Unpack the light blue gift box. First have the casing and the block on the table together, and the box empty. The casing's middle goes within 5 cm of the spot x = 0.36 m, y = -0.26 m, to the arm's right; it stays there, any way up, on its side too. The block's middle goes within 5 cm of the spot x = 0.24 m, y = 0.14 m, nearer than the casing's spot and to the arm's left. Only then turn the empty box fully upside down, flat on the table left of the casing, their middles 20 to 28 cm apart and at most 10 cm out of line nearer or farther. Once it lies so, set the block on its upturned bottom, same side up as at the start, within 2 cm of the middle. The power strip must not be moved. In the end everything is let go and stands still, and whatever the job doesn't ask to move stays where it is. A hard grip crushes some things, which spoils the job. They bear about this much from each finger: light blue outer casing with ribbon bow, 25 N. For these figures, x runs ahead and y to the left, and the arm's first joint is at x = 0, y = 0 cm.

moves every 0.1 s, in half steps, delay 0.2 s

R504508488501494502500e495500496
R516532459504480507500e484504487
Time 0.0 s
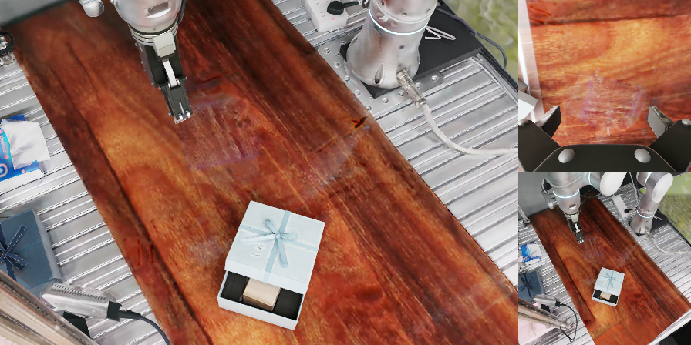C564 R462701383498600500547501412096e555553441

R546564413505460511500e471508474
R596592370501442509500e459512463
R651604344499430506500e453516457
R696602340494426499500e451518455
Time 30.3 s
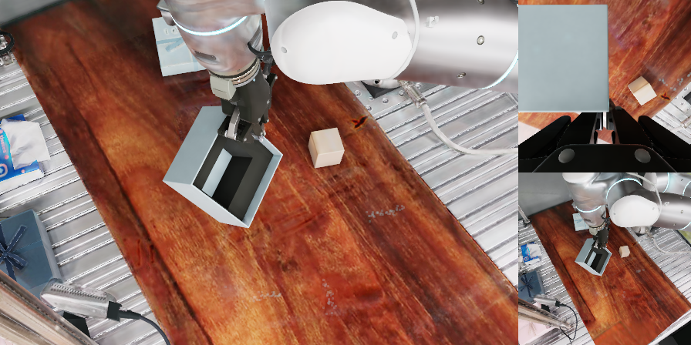C564 R503695366519598508455516412003e606620356

R514560565538530499497e500518493
R516558571542532501497e500518493
R518556574545532504497e497518492
R517552573547530505497e497520492
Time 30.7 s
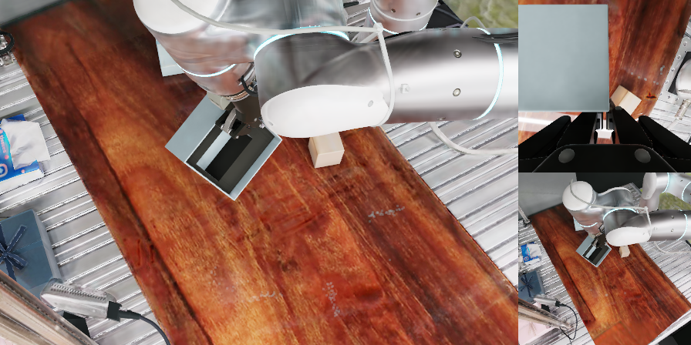C564 R504704380523593530434537435003e606623354

R517548573549528509497e497520492
R512544569549524513497e500520493
R510542563549520513497e500520493
R508536559549516516497e497520492
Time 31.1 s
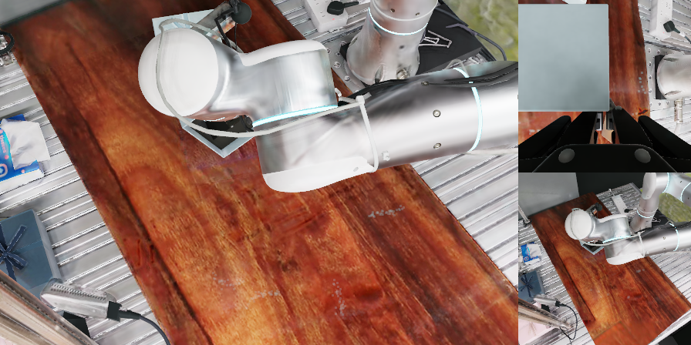C564 R505712396524580555418547468003e606626353

R502534551546512520497e500520493
R500534540543508522497e501518494
R499532534540504521497e498518494
R496532527538500521497e498516494
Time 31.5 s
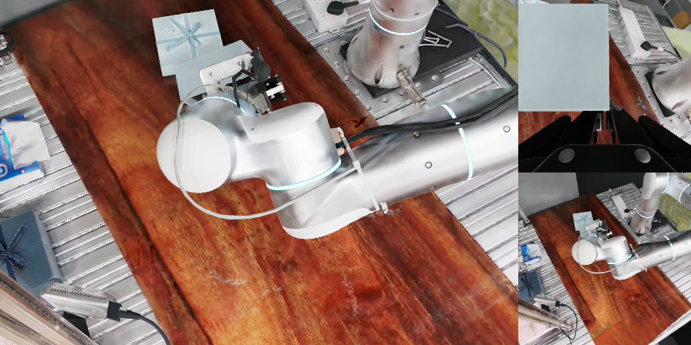C564 R504716407519561577407537494003e606630352

R495534518533496521497e498516494
R494536509530494521497e499514496
R495534503526492518497e499514496
R493536497521490517497e499512496
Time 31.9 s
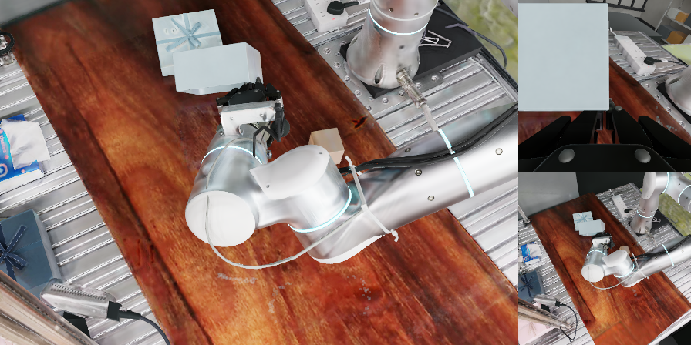C564 R501720411508542590402519500003e606632351

R495536492518488517497e501510497
R497534492513490513497e501508497
R500532493511492510497e499508498
R498524494508492509497e499506498
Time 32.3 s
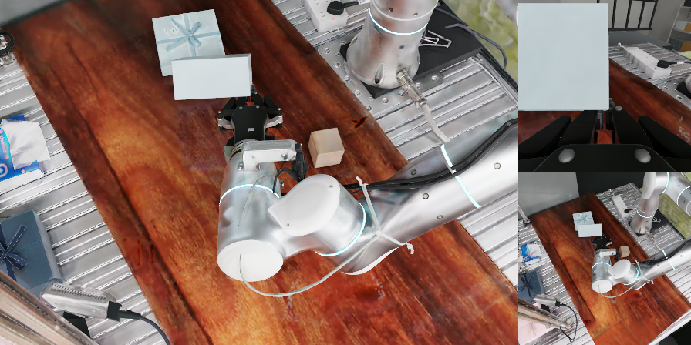C564 R498726409497531595400505495003e605634350

R500522493504494507497e502504499
R502512496e502502499
R502506499e500502500
hold
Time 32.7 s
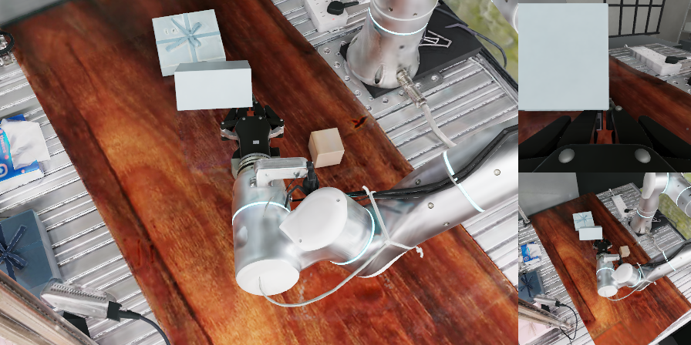C564 R498729408492527596400500492003e605635350

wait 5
R500508500
R500516500
R501520502
R503522501
